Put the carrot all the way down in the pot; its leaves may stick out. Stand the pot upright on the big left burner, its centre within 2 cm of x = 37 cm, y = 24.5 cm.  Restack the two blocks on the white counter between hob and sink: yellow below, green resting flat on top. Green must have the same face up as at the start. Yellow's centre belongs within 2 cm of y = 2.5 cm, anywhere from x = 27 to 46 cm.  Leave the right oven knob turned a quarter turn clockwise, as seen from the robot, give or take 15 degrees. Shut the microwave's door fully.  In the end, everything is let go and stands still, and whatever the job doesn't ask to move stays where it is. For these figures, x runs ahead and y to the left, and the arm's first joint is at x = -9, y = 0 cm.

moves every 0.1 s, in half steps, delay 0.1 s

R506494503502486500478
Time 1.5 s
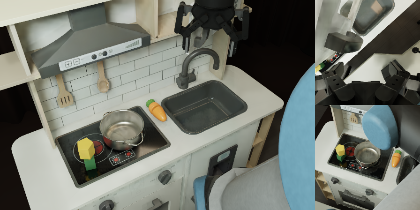C543 R527594392501600497598498479085

R511486506506472501478
R520476513510450504460
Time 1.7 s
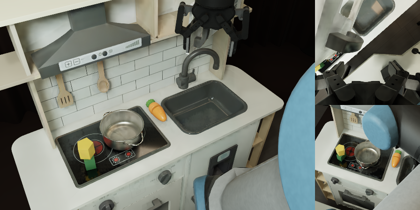C543 R527594392501600498599499484074

R526468518512438504460
R526466528512428504460
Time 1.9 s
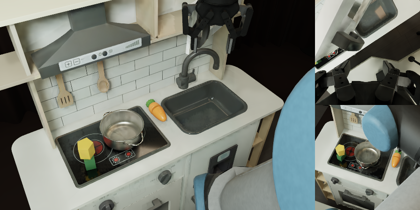C543 R529591393500600501600500500054

R521464534514428502462
R501468543516436504470
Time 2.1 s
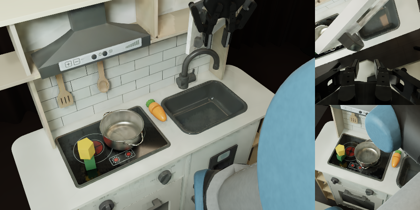C543 R531588396498600504597501523025

R486472548517444507480
R457484554521468509493
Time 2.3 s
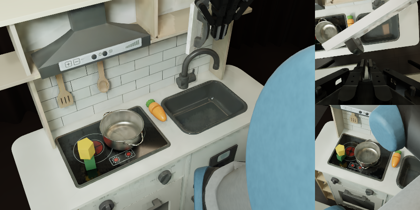C543 R531585400496599509591500542004

R441494554522486512500
R427502553524500516500
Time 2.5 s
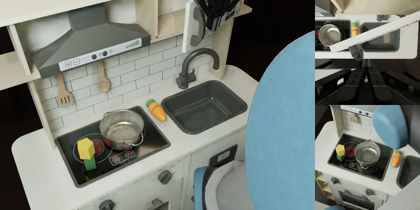C543 R528584405491598515586500551001

R429504556524500516500
R440506549522500516499
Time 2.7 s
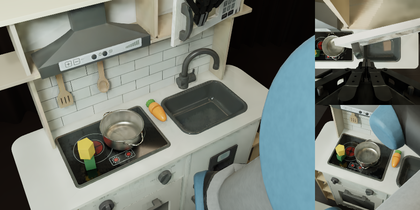C543 R521583410487596523586500551001

R449506543520500513499
R472506522511500508499
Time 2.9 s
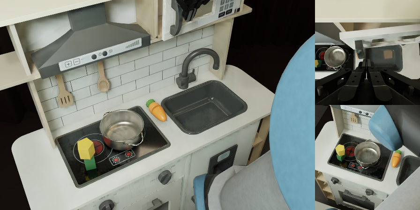C543 R516583415482594530586500551001

R487506508
R498506498
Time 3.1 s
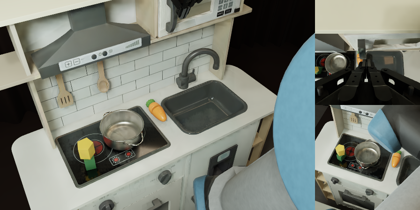C543 R513583417480592534586500551001

R498506498
R498506498
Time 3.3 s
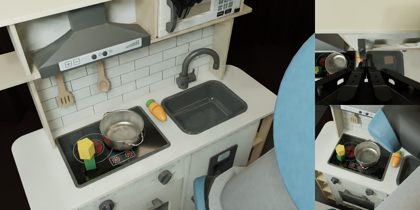C543 R513583417480592534586500551001

R500504498
hold
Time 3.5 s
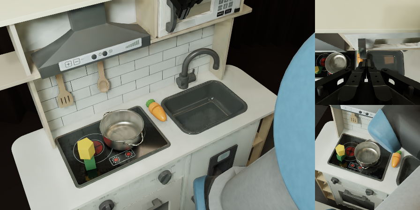C543 R513584417480592534586500551001

R500502500
R498502502
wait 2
R500498502
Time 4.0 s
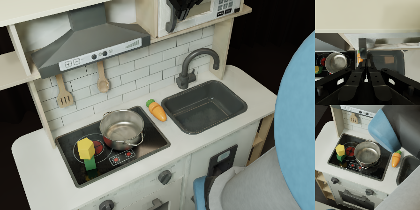C543 R513584417480592533586500551001

R497498504
R497498504
hold
R500498502
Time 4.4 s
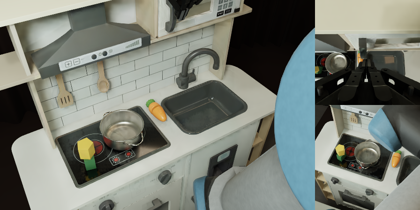C543 R512584417480592533586500551001

R497498504
R497498504
R497498504
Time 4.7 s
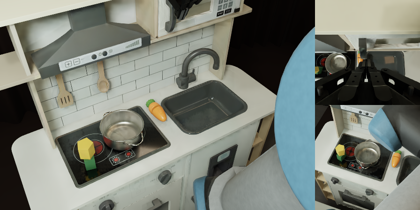C543 R512584418480592533586500551001

hold
R497498504
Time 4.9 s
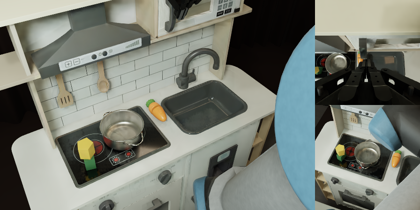C543 R512584418480592533586500551001

hold
hold
R498500502
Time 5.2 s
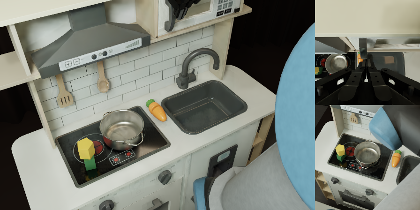C543 R512584418480592533586500551001

R497500504
R497500504
hold
